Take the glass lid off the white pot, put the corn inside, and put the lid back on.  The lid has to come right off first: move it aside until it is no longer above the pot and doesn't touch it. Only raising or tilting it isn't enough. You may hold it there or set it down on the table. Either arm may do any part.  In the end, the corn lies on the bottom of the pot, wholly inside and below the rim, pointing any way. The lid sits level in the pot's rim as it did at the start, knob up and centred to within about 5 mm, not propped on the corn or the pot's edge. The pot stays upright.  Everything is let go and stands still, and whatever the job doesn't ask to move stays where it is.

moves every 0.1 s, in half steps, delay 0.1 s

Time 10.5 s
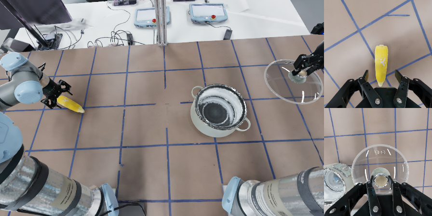C565 R639637352500600500600500497046 L358680348500600500545500589085

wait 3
L502516498
L504532498
L506560498500502500489
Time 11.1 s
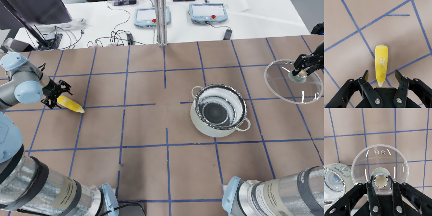C565 R639637352500600500600500497046 L359680348500600500545500589085

L506584500500504500489
L506582500500502500489
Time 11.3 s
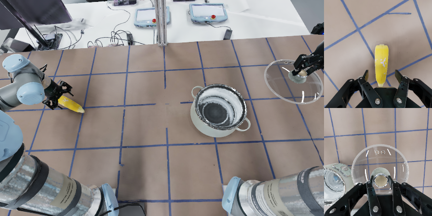C565 R639637352500600500600500497046 L359684347500600500545500589085

L504576500
L502554500
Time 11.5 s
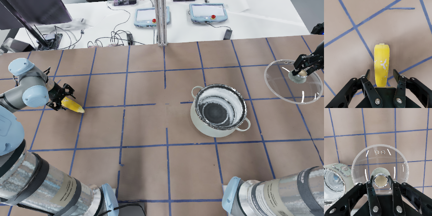C565 R639637352500600500600500497046 L359689348500600500546500589074

L502534498
L502518498
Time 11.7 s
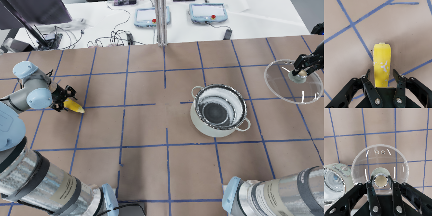C565 R639637352500600500600500497046 L359692348500600500546500589074

L502510498
L500506500
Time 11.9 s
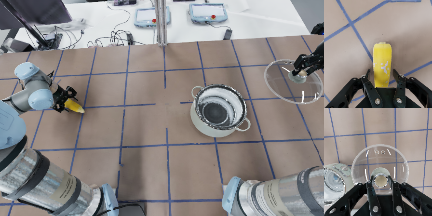C565 R639637352500600500600500497046 L359693347500600500546500589074

hold
hold
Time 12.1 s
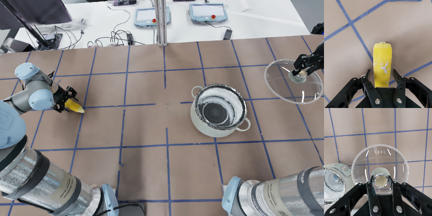C565 R639637352500600500600500497046 L359694347500600500546500589074

hold
hold
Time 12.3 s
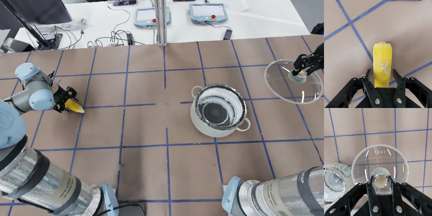C565 R639637352500600500600500497046 L359694347500600500546500589074

hold
hold
L500498500500502500460
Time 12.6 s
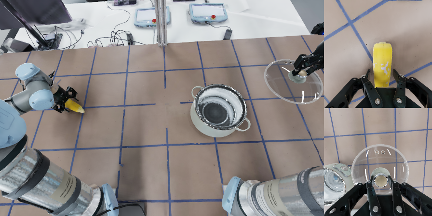C565 R639637352500600500600500497046 L359694347500600499546500589074

L500496500500502500460
L500496500500502500460
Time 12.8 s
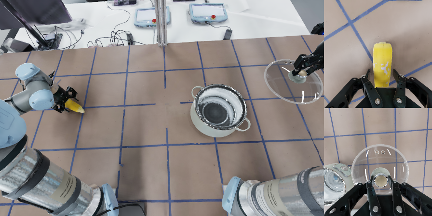C565 R639637352500600500600500497046 L359694347500600499546500589074

hold
L500498500500500500460
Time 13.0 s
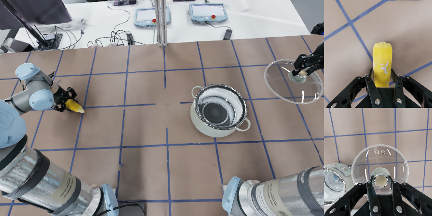C565 R639637352500600500600500497046 L359694347500600499546500589052

L500498502500500500460
L500498502500500500461
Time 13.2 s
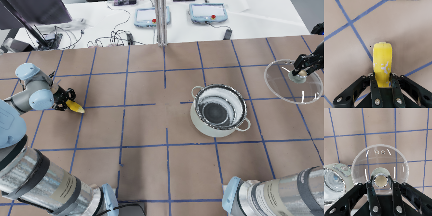C565 R639637352500600500600500497046 L359694347500600499546501589040

L500500502500500500461
L500486500500500500461
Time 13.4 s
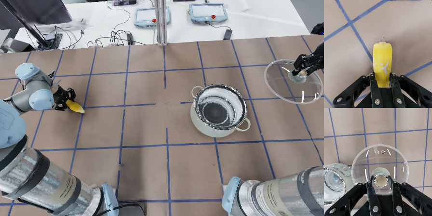C565 R639637352500600500600500497046 L359694347500600499546501589040

L500472500
L508432498
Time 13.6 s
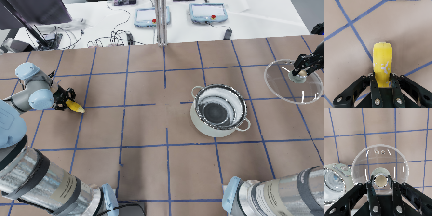C565 R639637352500600500600500497046 L359693347500600499546501589040

L516396498
L554368494
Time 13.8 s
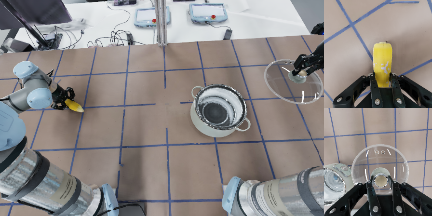C565 R639637352500600500600500497046 L360689347500600499546501589040

L590352491
L632356487
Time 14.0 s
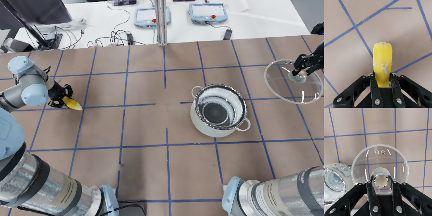C565 R639637352500600500600500497046 L362683347500600499546501589040

L662366483
L684380480
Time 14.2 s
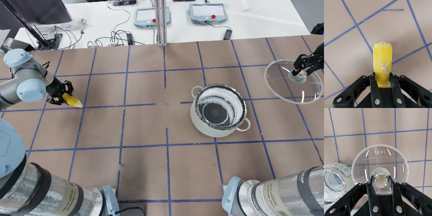C565 R639637352500600500600500497046 L371671347500600499546501589040

L698392478
L708406476
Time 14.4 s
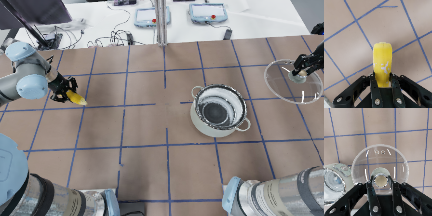C565 R639637352500600500600500497046 L382664346500600499546500589040

L714416476
L720428476
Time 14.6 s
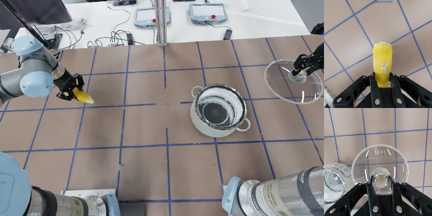C565 R639637352500600500600500497046 L395659344500600499546501589040

L722436476
L726448476500498500490
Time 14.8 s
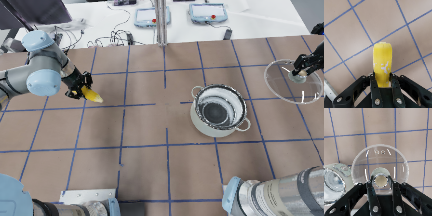C565 R639637352500600500600500497046 L405655343500600499546501589040

L728458474
L730468474
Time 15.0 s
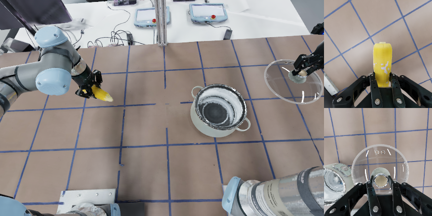C565 R639637352500600500600500497046 L418652342500600499546501589040

L730478474
L732488474
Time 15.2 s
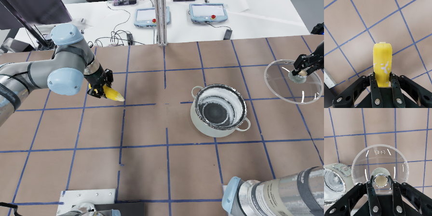C565 R639637352500600500600500497046 L436649340500600500546500589040

L732500474
L732508476
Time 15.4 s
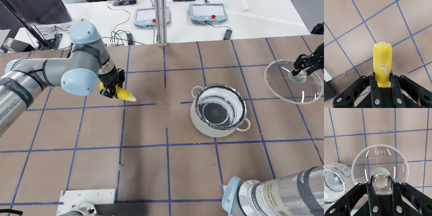C565 R639637352500600500600500497046 L450648339500600500546500589040

L732512476
L732514476
